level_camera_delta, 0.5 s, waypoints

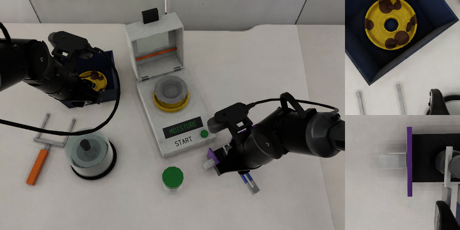R 140 650 243, -9 99 11, 89 3 46, 15. L -194 571 367, 13 94 32, 92 0 -39, 31. Camera 713, 0 87 49, 100 0 0

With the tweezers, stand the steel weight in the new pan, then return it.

R500508502502501499493 L499500500500502500501
